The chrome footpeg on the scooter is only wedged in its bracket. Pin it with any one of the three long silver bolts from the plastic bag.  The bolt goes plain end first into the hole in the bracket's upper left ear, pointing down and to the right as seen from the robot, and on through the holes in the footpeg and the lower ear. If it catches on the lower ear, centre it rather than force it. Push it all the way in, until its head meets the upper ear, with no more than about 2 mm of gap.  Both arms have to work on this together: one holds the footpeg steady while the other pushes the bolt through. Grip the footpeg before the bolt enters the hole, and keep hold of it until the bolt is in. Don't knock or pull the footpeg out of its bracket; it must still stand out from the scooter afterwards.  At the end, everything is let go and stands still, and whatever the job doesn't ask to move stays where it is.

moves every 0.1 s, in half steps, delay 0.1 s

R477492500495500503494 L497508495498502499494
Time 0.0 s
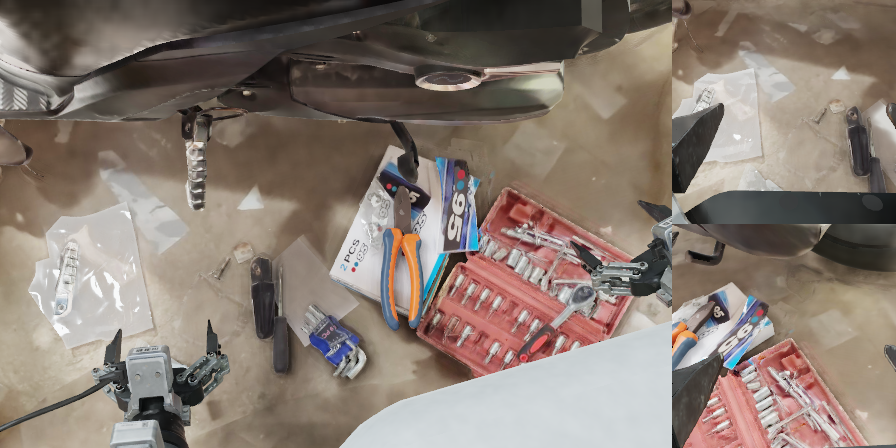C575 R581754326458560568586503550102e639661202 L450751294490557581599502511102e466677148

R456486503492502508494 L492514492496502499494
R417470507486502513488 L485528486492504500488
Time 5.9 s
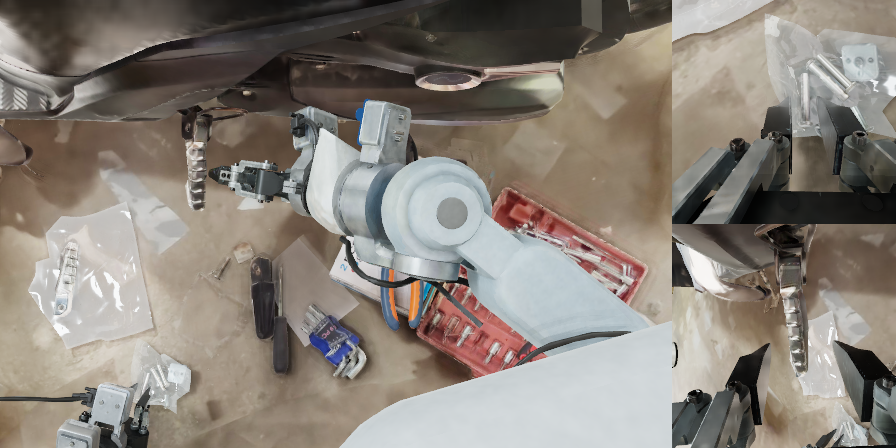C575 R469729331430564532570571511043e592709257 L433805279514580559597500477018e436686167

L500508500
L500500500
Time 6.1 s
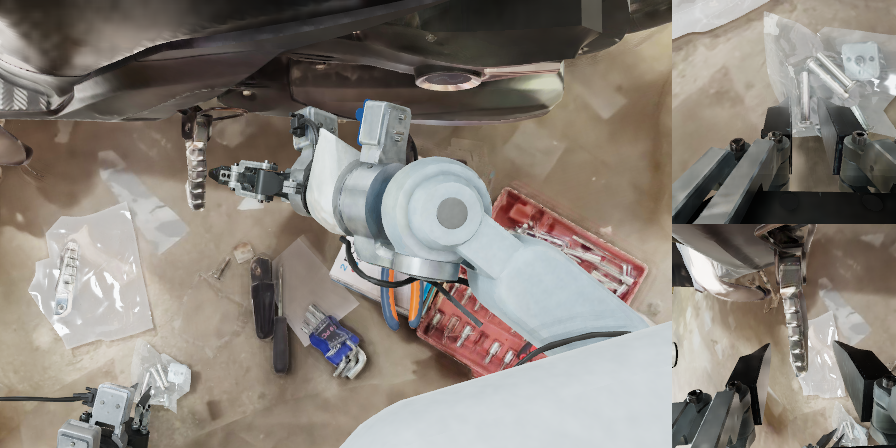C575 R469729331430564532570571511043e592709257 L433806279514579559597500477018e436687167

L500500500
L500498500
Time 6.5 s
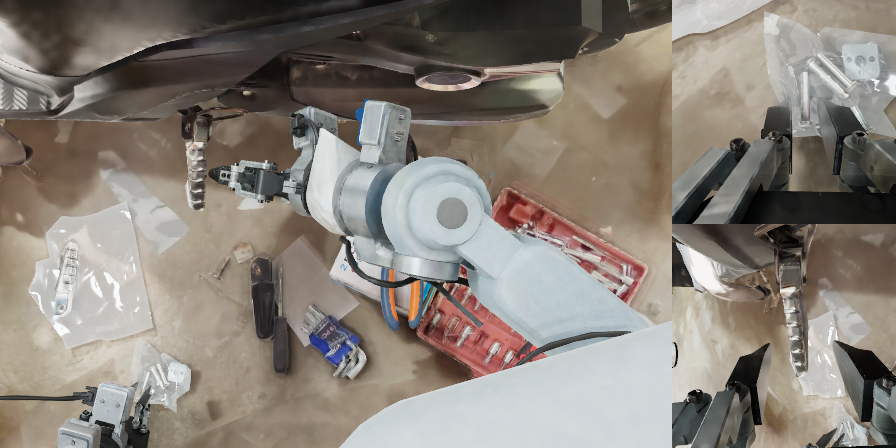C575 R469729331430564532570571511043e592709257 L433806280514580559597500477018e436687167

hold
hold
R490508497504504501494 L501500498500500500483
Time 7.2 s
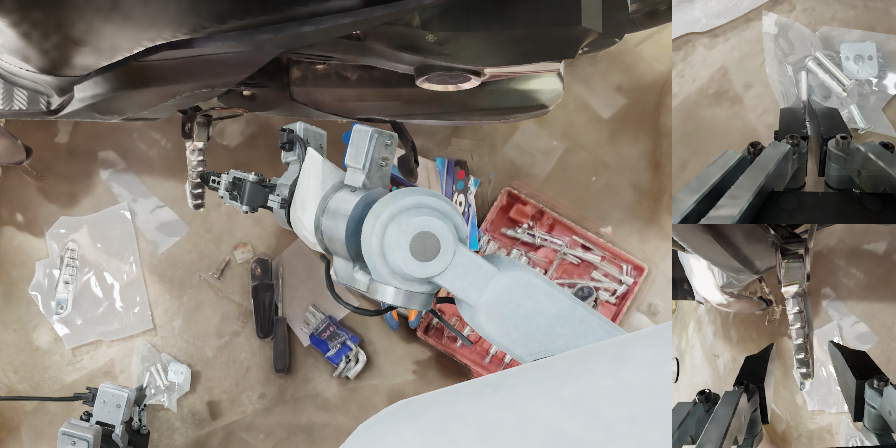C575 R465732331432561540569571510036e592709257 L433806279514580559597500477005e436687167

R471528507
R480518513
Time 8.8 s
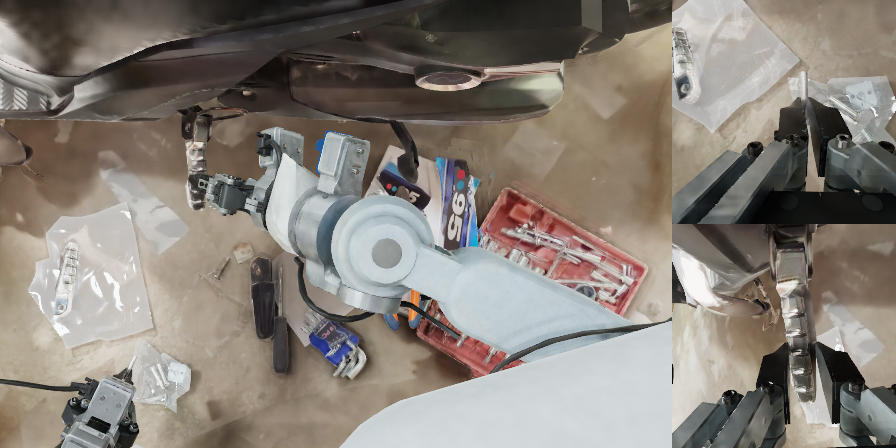C575 R459738333432561542570571511018e592707266 L432786284508574567587527460005e430677161

R498498499500500500494e507494519 L516428558525538540496
R498498499500500500494e511492522 L518428557525538540496
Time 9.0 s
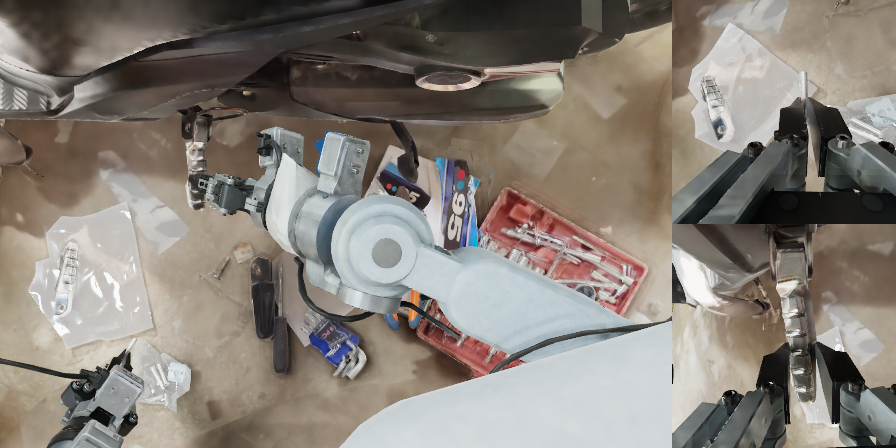C575 R459738333432561542570571511018e592707266 L432781289507571571579539453005e427675162

R500498500502500501494 L516428556523536539496
R500498500500500500504 L513426559523536539496
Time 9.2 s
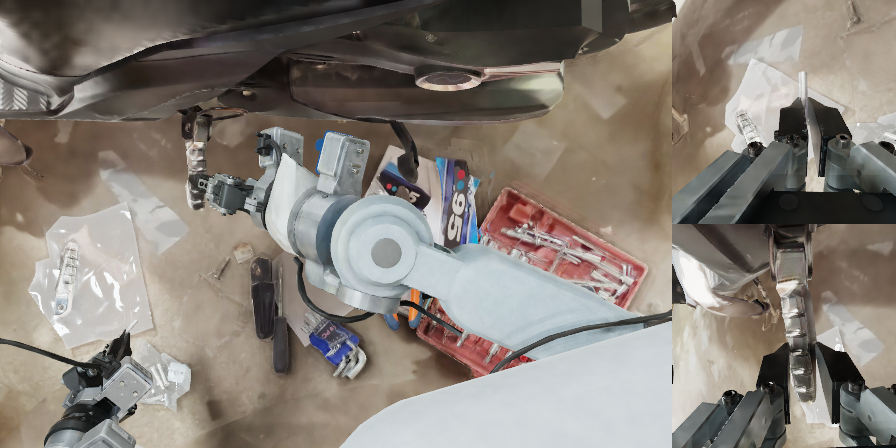C575 R459738333432561542570571510018e593706268 L433772296507564576562557446005e422672163

L515426560525538538496
L513428559525538540496
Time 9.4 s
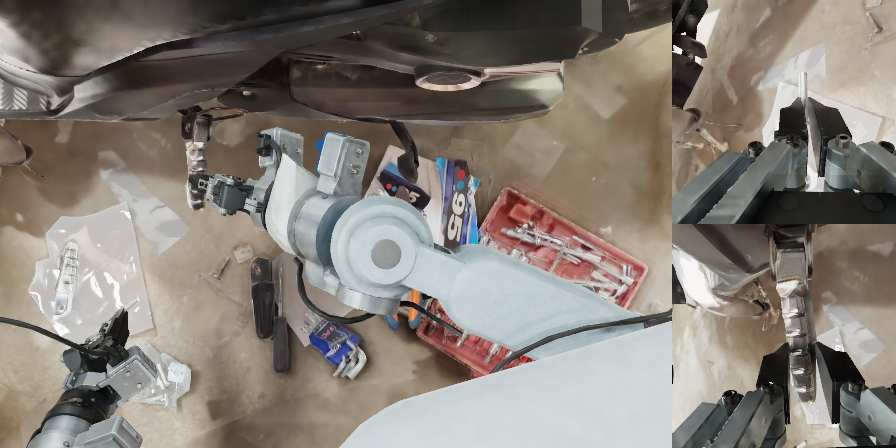C575 R459738333432561542570571510018e593706269 L434765302509559580545570444005e418670166

Re507494514 L512430557523538539496
Re508494517 L514428557525538540496
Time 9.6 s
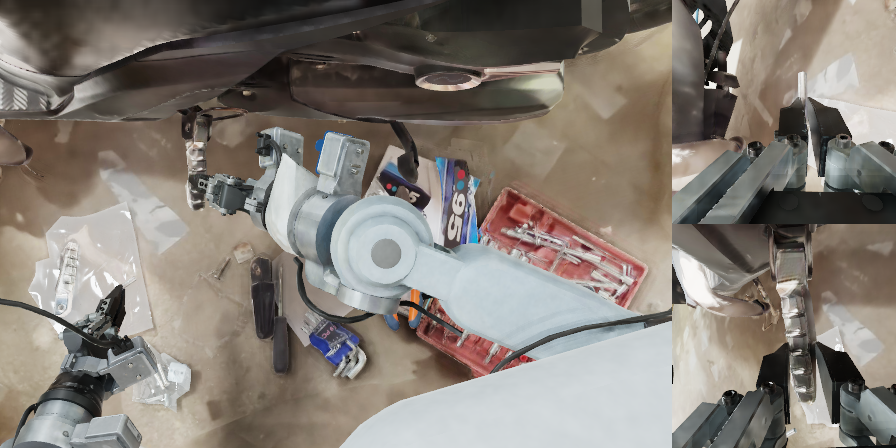C575 R459738333432561542570571510018e594706269 L434758307512553584526580446005e414668168

L512428557525536540496
L514430556523536539496
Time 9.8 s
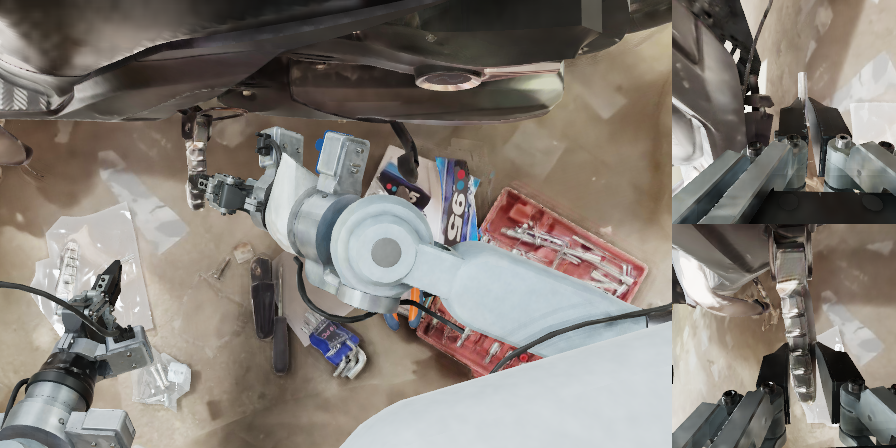C575 R459738333432561541570571510018e594706270 L435752312515549586511585449005e411667171

L513426559525538540496
L511426559525538540496
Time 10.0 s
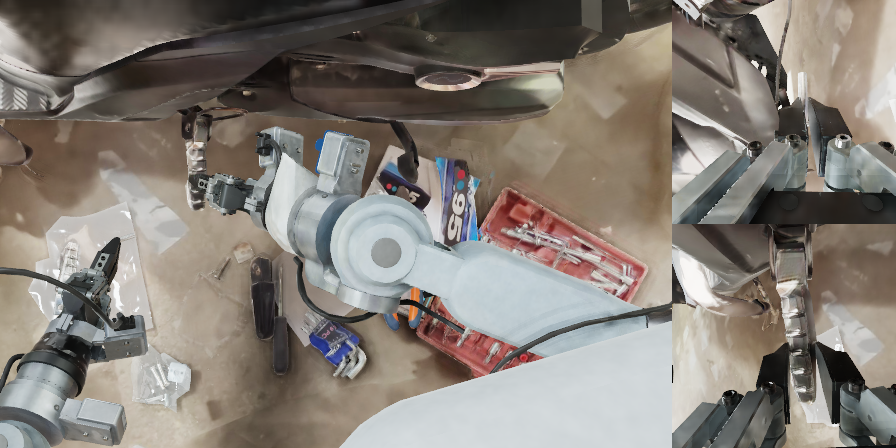C575 R459738333432561541570571510018e594706271 L436743319521543588487590458005e406665175

L510432556525536540496
Re507494512 L510434556525536540496
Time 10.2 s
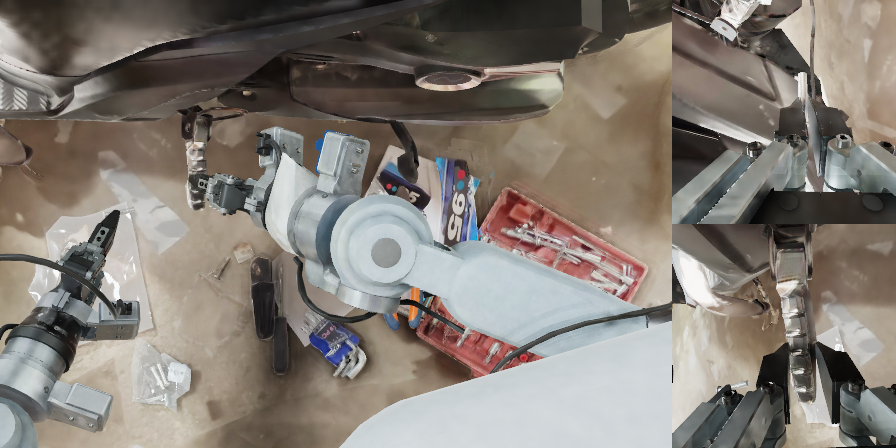C575 R459738333432561541570571510018e594706271 L437738324525540588473590467005e404664178

Re507494514 L520448557521534537496
L528458559520530534496
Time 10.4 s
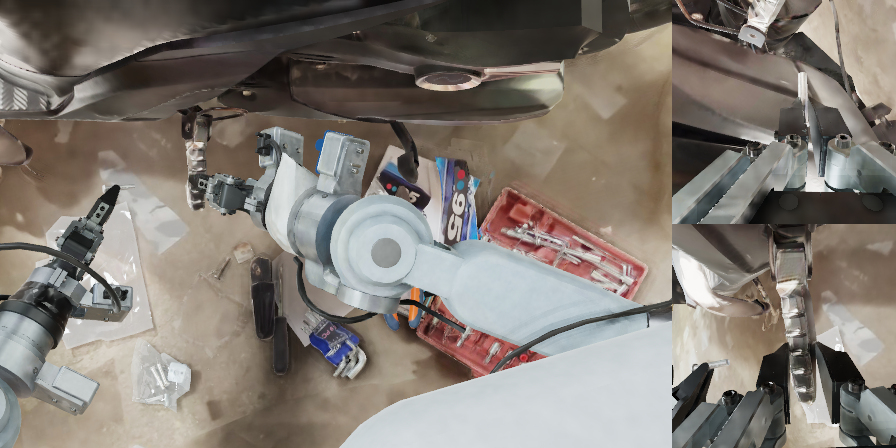C575 R459738333432561541570571510018e595705272 L438731329531536588457588479005e401663182

L545472557517526529496
L553480558516524527496
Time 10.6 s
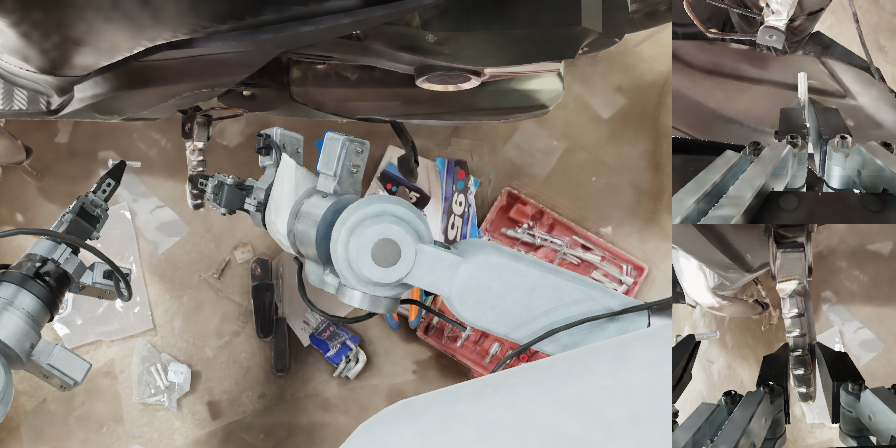C575 R459738333432561541570571510018e595705272 L442726336538535586441581493005e400665188

L545486547513520520496
L532490535510516515496
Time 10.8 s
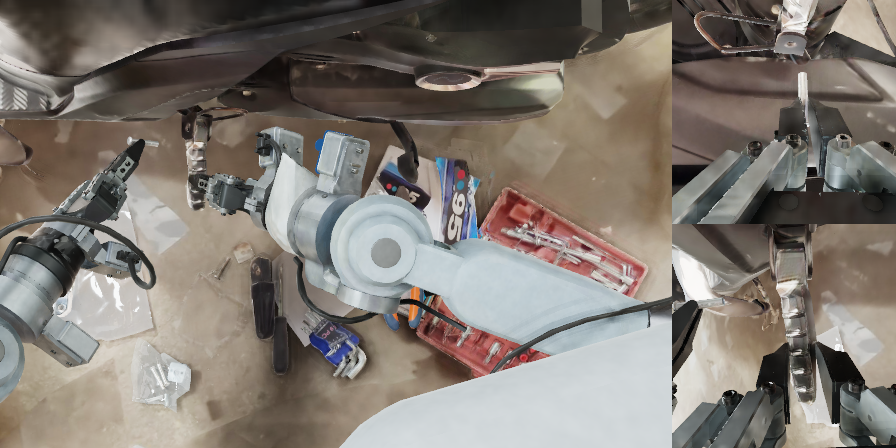C575 R459738333432561541570571510018e595705272 L447724342541534584434575502005e401669193

L516498519504508507496
L509500506
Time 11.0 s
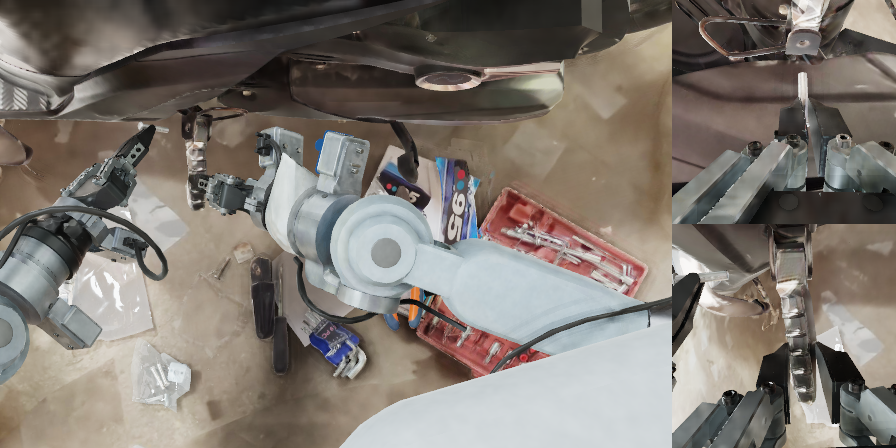C575 R459738333432561541570571510018e595705272 L450723345544533584431572508005e401671196

L504502499
L504502499
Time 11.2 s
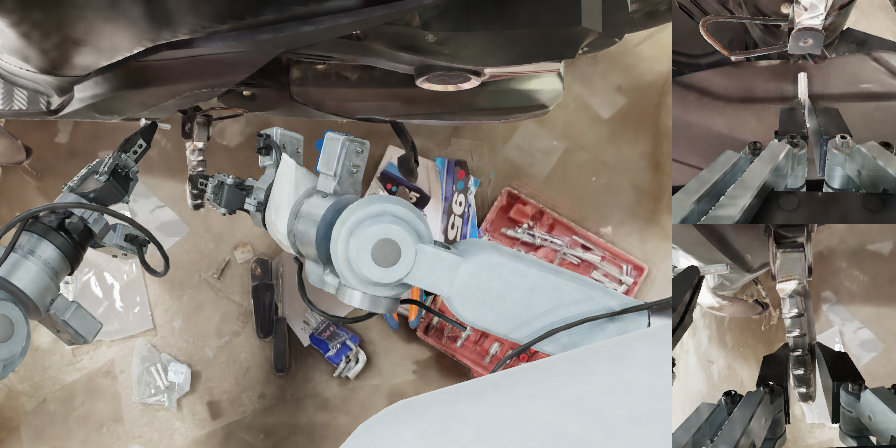C575 R459738333432561541570571510018e595705272 L450723345544533583431571508005e401672196

L504502499
L504502499
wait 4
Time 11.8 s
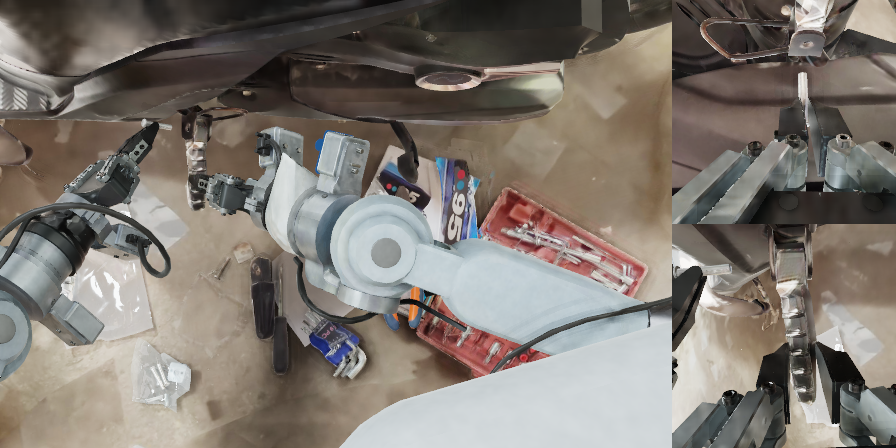C575 R459738333432561541570571510018e595705272 L450723345544533583431572508005e401672196

hold
L503506503
L507510504
L509512505
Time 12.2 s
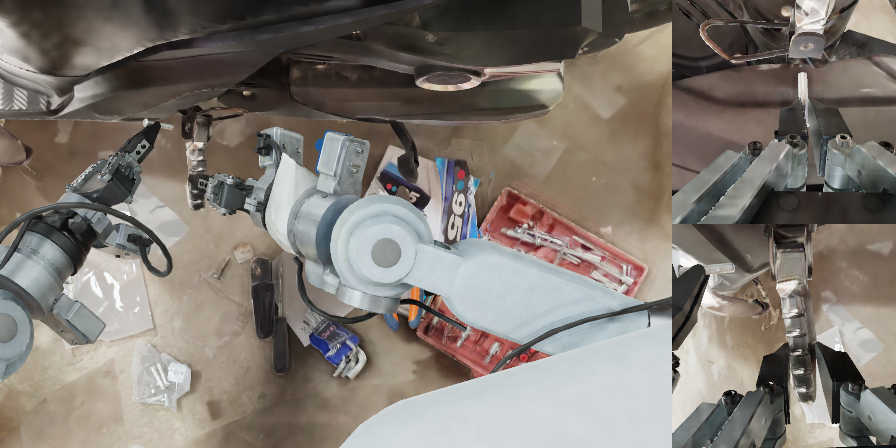C575 R459738333432561541570571510018e595705272 L451724345544533583431572508005e401673197

L505508505
L505508503
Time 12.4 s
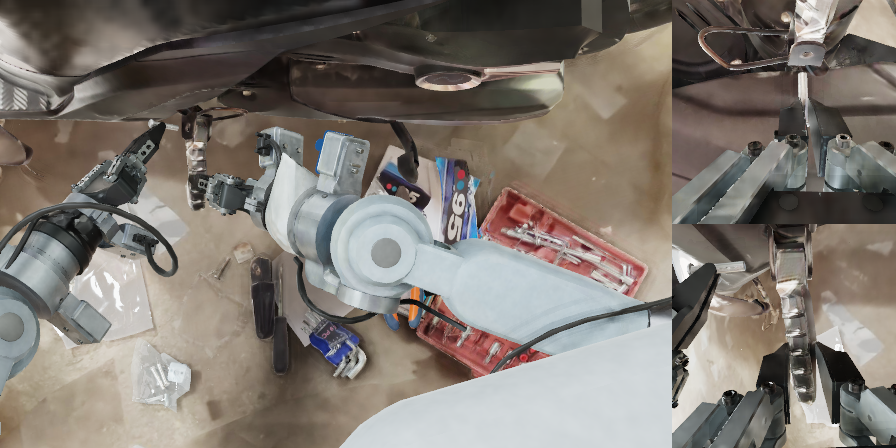C575 R459738333432561541570571510018e595705272 L452725346544533583431572508005e402674197

L508510502
L510512501
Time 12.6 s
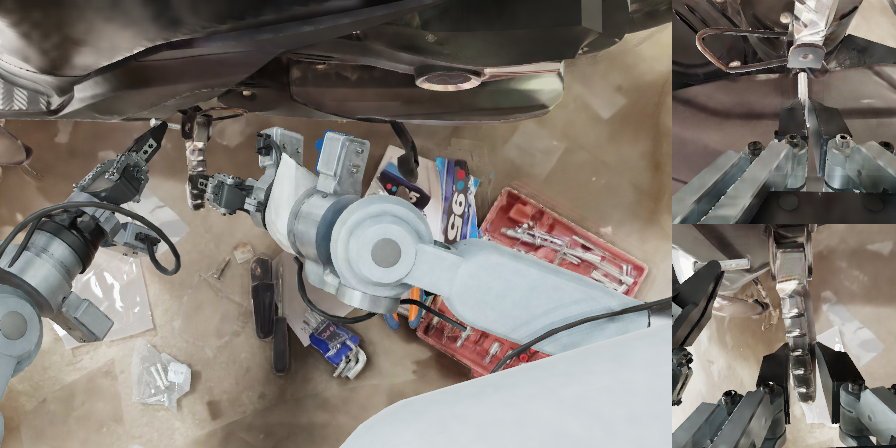C575 R459738333432561541570571510018e595705272 L452726346544533583431572508005e403675197

L506506502
hold
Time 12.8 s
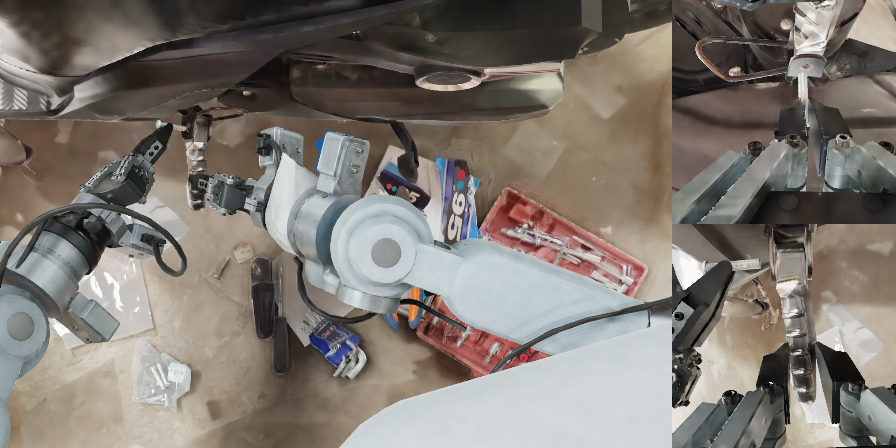C575 R459738333432561541570571510018e595705272 L454727346544533583431572508005e403675198

hold
hold
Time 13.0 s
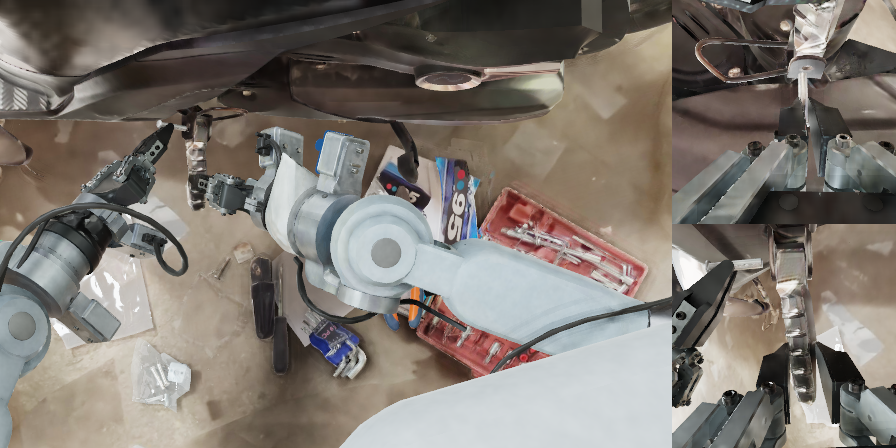C575 R459738333432561541570571510018e595705272 L454727346544533583431572508005e403676198

hold
L500502500
L502506501
L504506501
L504504501
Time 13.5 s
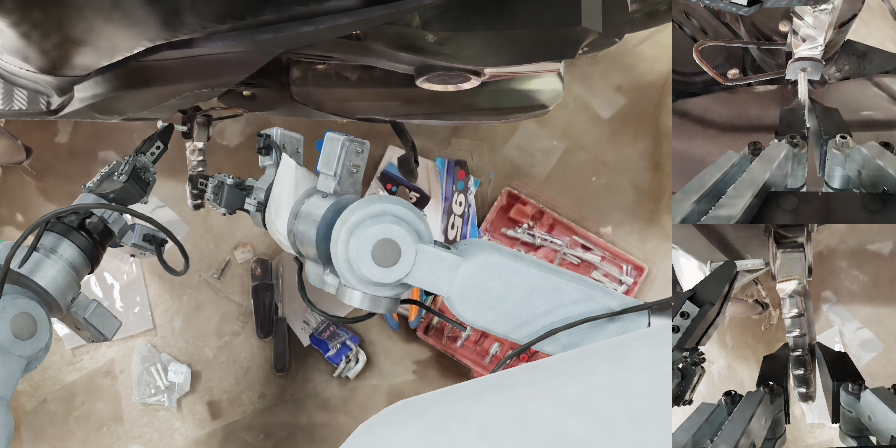C575 R459738333432561541570571510018e595705272 L454727346544533583431572508005e403676198

L502504501
L500506500
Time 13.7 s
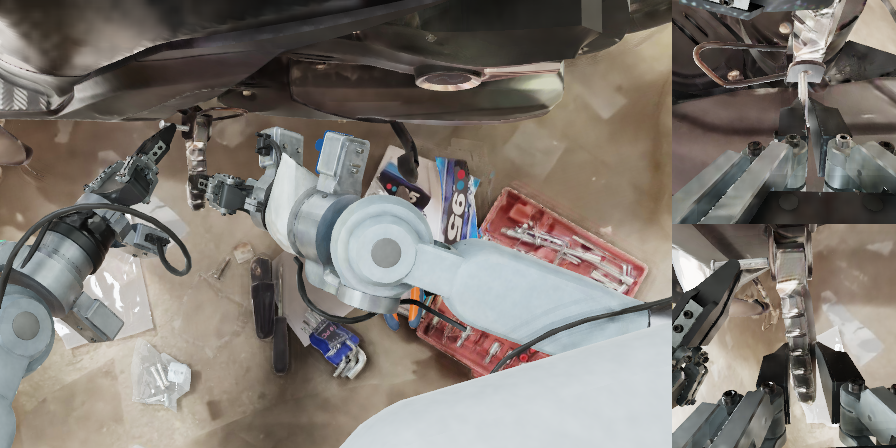C575 R459738333432561541570571510018e595705272 L454728346544533583431572508005e404676198

L502506501
L506504500
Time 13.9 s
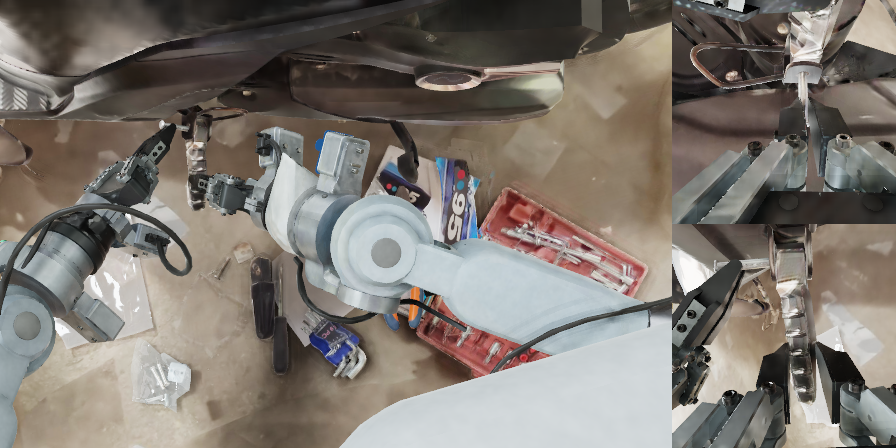C575 R459738333432561541570571510018e595705272 L454728347544533583431572508005e404677198

L506504502
L504506501
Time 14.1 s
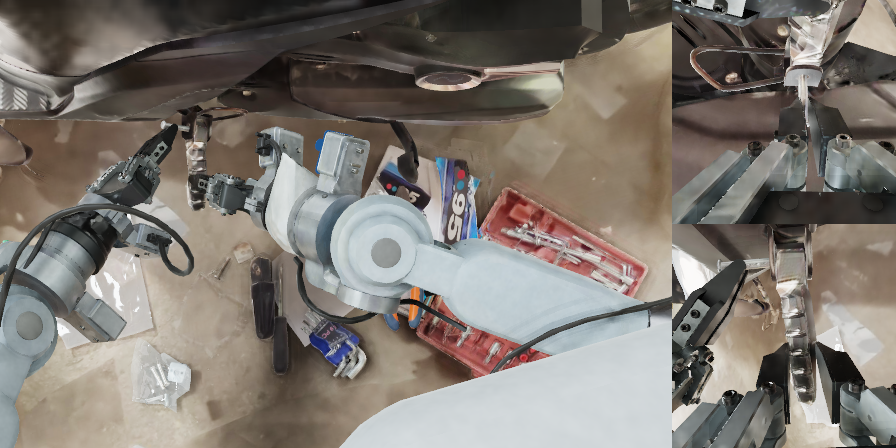C575 R459738333432561541570571510018e595705272 L454729347544533583431572508005e404677198

L506508502
L508510500
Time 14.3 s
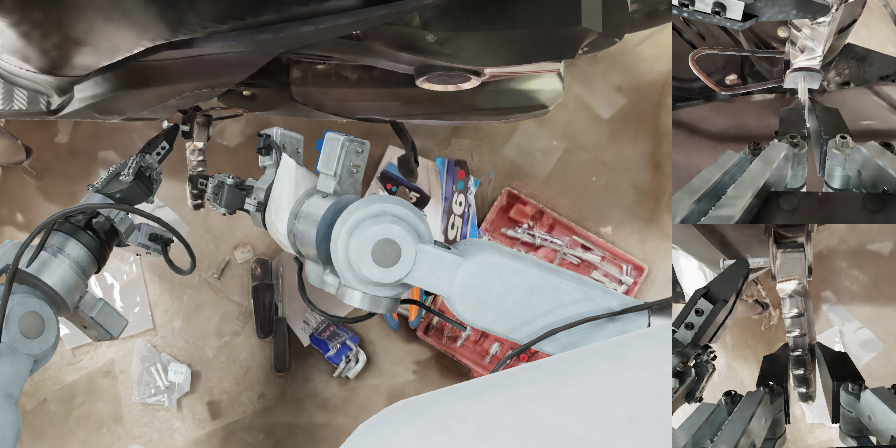C575 R459738333432561541570571510018e595705272 L455729347544533583431572508005e404678198

L508508500
L508510502
